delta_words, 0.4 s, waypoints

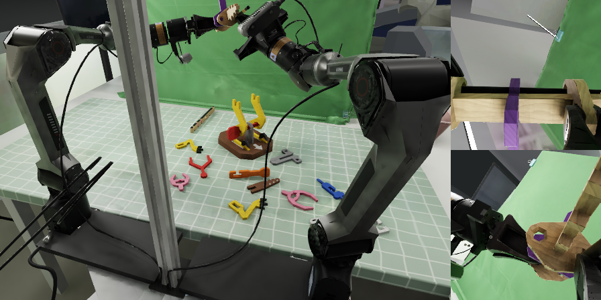R 39 105 739, -58 -31 76, 75 -57 33, 5. L -29 130 839, 97 -11 22, -18 28 94, 8. Camera 531, 0 54 84, 100 0 0

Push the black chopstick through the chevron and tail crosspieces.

R left 1 away 6 tipaway 1 close 5 L right 1 near 2 cw 1 close 8
